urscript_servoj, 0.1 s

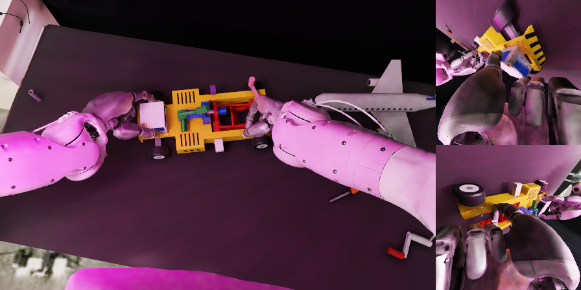R joints 97 -16 -47 73 -29 -10 -17, 504 -22 54, -22 42 -88, -91 25 34, 4, tips -41 -90 193, -40 -99 191, -26 -78 97, -6 -81 91, 13 -87 80. L joints 90 -53 -40 91 -58 -30 -11, 485 207 69, 13 -49 -86, 93 37 -8, 63, tips -57 63 195, -59 140 196, -28 80 95, -8 83 91, 11 89 80. Camera 220 2 802, 30 5 -95, 16 -99 0
servoj([1.6935, -0.2804, -0.8235, 1.2751, -0.5051, -0.1754, -0.2983]) # right
rq_move(244) # right
set_thumb([-0.041, -0.090, 0.193]) # right
set_index([-0.040, -0.099, 0.191]) # right
set_middle([-0.026, -0.078, 0.097]) # right
set_ring([-0.006, -0.081, 0.091]) # right
set_little([0.013, -0.087, 0.080]) # right
servoj([1.5640, -0.9258, -0.7012, 1.5885, -1.0071, -0.5295, -0.1897]) # left
rq_move(86) # left
set_thumb([-0.057, 0.063, 0.195]) # left
set_index([-0.059, 0.140, 0.196]) # left
set_middle([-0.028, 0.080, 0.095]) # left
set_ring([-0.008, 0.083, 0.091]) # left
set_little([0.011, 0.089, 0.080]) # left

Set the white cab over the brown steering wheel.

servoj([1.6961, -0.2820, -0.8247, 1.2786, -0.5039, -0.1714, -0.3007]) # right
servoj([1.5652, -0.9332, -0.7032, 1.5891, -1.0089, -0.5265, -0.1833]) # left
rq_move(200) # left
set_thumb([-0.057, 0.062, 0.195]) # left
set_ring([-0.009, 0.083, 0.091]) # left
